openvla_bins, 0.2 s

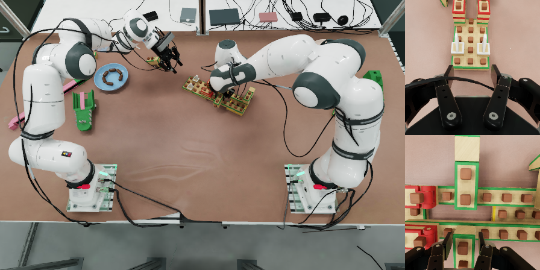R 96 -205 1222, 0 44 90, 88 43 -21, 44. L -136 -369 1254, 63 62 47, -48 78 -39, 60. Camera 1087, -2 -42 -91

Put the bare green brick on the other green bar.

128 128 128 128 128 128 125 108 121 119 127 128 128 253
